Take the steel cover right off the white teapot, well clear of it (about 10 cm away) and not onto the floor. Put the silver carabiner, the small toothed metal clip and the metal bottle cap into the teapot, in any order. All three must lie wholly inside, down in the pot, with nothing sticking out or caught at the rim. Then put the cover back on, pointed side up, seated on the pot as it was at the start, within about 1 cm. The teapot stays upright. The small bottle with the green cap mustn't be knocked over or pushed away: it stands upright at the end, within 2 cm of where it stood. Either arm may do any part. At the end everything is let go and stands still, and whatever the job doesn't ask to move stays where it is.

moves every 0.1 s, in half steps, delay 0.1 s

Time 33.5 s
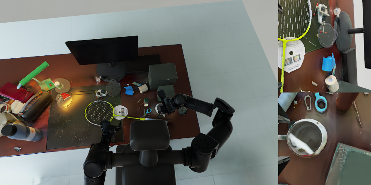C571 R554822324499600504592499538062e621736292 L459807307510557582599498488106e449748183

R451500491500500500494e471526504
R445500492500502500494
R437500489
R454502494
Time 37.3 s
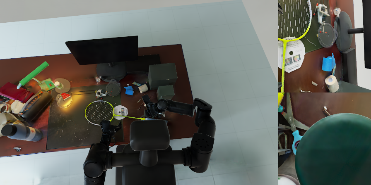C571 R528838322496600505592502540034e600748297 L459807307510557582599498488106e449748183

R516508502501500496484
R516510500501500496484
R518510501501500494486
R518508499501500494489
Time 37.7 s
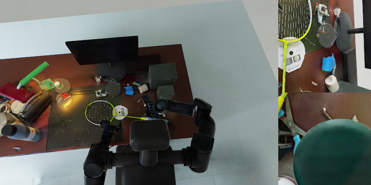C571 R528838322495600505592502540014e600748297 L459807307510557582599498488106e449748183

R516508498501502496491
R514508498501502496494
R514508498
R513508496
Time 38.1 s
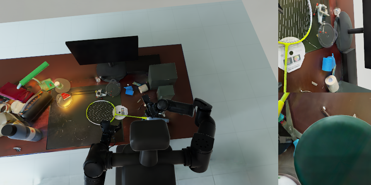C571 R528838322496600506592501539000e600748297 L459807307510557582599498488106e449748183

R513508496
R513508496
R512506498
R512502498
R513502496
R510502497
R507504497
